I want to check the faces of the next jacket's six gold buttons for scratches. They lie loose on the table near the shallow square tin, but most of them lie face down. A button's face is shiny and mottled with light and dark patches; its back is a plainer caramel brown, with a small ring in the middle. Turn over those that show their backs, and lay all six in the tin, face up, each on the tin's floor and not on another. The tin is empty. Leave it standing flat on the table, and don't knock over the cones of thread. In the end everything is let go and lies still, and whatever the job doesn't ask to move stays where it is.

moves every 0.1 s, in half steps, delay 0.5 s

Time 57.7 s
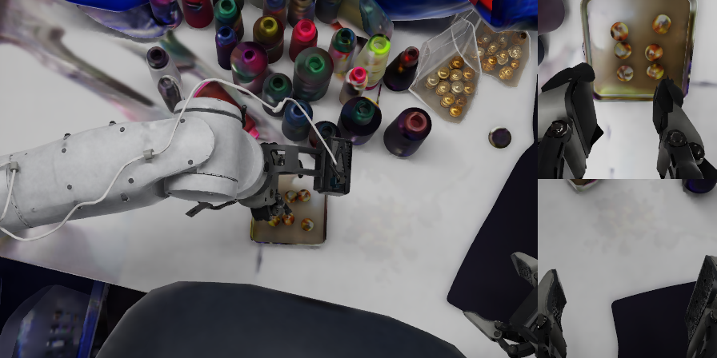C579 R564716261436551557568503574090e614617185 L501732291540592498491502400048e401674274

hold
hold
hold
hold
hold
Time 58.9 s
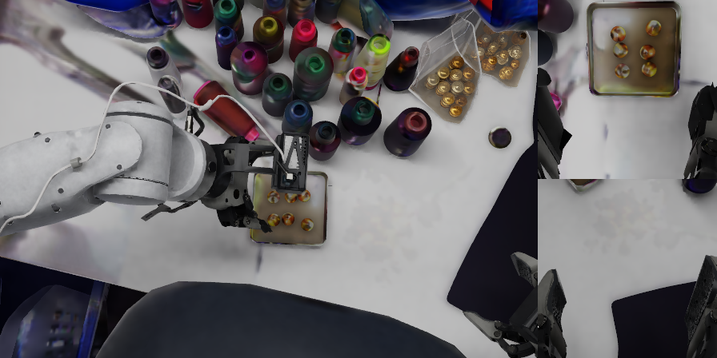C579 R564716261436551557568503574090e614617185 L498727290556583498492503400089e386671266

done
